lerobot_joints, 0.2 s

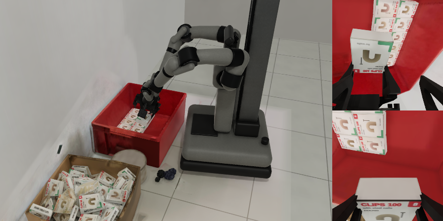R joints -90 13 -114 -86 -106 -22 -3, 423 -3 221, 34 23 -91, -93 23 -29, 62. L joints -104 25 -122 -92 -120 -4 8, 429 58 304, 36 -35 -86, 92 0 39, 83. Camera 93 1577 1354, 11 -82 -56, -99 -13 0
{"right_j1.pos": -89.7, "right_j2.pos": 13.1, "right_j3.pos": -114.2, "right_j4.pos": -85.7, "right_j5.pos": -106.0, "right_j6.pos": -21.5, "right_j7.pos": -3.0, "right_grip.pos": 69, "left_j1.pos": -104.3, "left_j2.pos": 24.7, "left_j3.pos": -122.3, "left_j4.pos": -92.0, "left_j5.pos": -119.9, "left_j6.pos": -4.1, "left_j7.pos": 7.8, "left_grip.pos": 93}

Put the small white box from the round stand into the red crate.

{"right_j1.pos": -84.2, "right_j2.pos": 11.3, "right_j3.pos": -111.4, "right_j4.pos": -82.2, "right_j5.pos": -98.6, "right_j6.pos": -25.1, "right_j7.pos": -6.1, "right_grip.pos": 49, "left_j1.pos": -107.9, "left_j2.pos": 27.8, "left_j3.pos": -124.2, "left_j4.pos": -96.5, "left_j5.pos": -121.2, "left_j6.pos": -3.1, "left_j7.pos": 5.0, "left_grip.pos": 94}
